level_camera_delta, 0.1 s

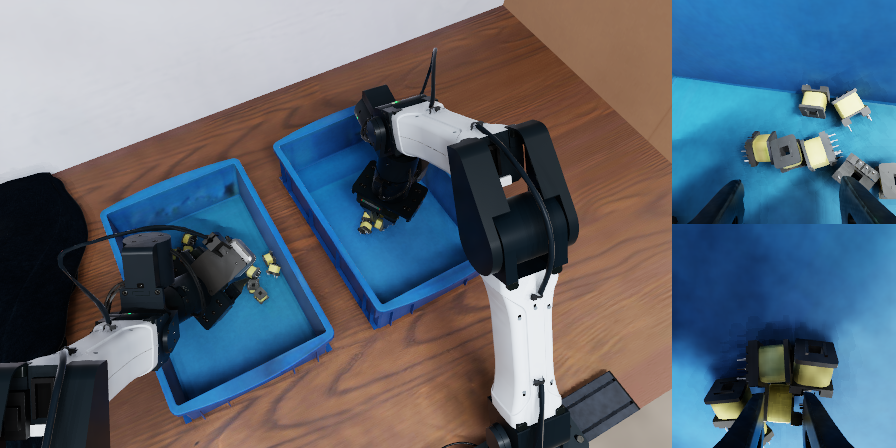R 74 801 515, -7 100 3, 86 7 -51, 15. L -164 781 405, 41 62 67, 68 27 -68, 45. Camera 834, 0 85 53, 100 0 0

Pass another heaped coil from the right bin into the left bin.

R502493501502493503494 L500499501501500500501
